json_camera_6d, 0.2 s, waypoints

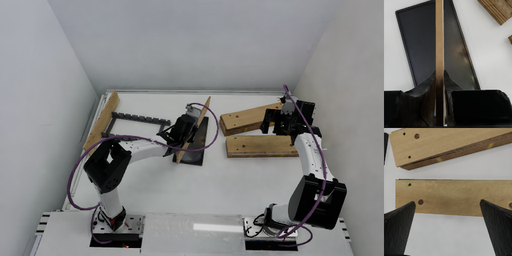R 344 -5 936, -16 -25 96, 98 4 17, 92. L -3 16 1016, 32 -35 88, 91 36 -19, 8. Camera 972, -1 -57 -82
{"right": {"position": [0.344, -0.005, 0.936], "rotation": [0.086, -0.967, -0.241, 0.984, 0.045, 0.173], "gripper": 0.092}, "left": {"position": [-0.003, 0.016, 1.016], "rotation": [0.254, -0.864, -0.435, 0.911, 0.365, -0.192], "gripper": 0.008}}

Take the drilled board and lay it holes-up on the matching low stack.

{"right": {"position": [0.295, -0.066, 0.924], "rotation": [0.320, -0.932, -0.171, 0.836, 0.193, 0.515], "gripper": 0.092}, "left": {"position": [0.017, -0.033, 0.942], "rotation": [0.380, -0.719, -0.582, 0.909, 0.408, 0.090], "gripper": 0.000}}
